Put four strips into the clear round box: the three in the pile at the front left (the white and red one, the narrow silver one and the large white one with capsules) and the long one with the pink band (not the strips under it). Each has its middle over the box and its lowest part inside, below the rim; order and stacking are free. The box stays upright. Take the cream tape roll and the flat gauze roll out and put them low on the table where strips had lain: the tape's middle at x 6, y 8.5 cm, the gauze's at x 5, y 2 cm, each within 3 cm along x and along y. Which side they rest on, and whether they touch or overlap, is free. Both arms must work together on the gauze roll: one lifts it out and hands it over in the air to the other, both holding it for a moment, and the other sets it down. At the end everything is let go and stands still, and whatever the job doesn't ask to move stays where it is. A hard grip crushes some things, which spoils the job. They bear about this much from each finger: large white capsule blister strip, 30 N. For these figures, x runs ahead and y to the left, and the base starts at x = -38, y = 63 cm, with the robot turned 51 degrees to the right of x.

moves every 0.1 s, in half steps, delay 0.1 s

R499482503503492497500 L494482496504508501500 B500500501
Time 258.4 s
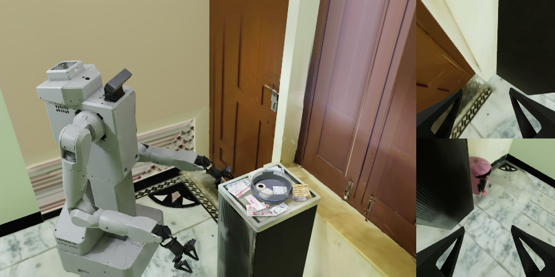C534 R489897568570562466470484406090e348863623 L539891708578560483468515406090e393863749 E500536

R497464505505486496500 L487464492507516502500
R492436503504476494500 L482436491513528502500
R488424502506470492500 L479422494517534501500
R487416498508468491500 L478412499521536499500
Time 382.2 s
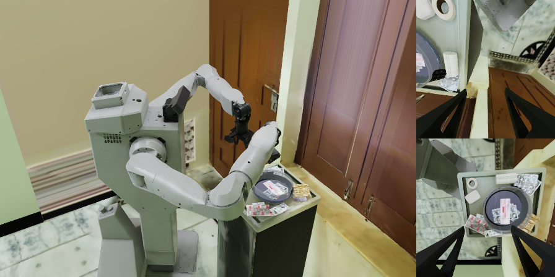C534 R563780614488597519587501549089e522739507 L547796672505600503433501574073e501749770 E494547

hold
hold
hold
hold
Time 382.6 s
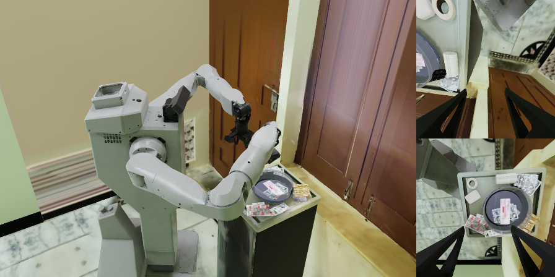C534 R563780614488597519587501549089e522739507 L547796672505600503433501574073e501749770 E494547

hold
hold
hold
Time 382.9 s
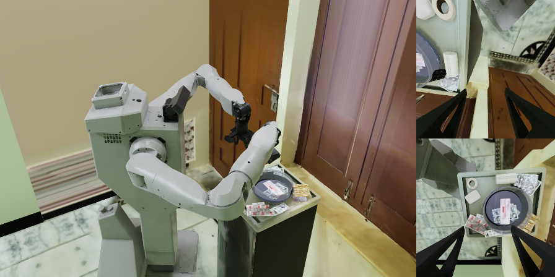C534 R563780614488598519587501549089e522739507 L547796672505600503433501574073e501749770 E494547

hold
hold
hold
hold
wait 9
done
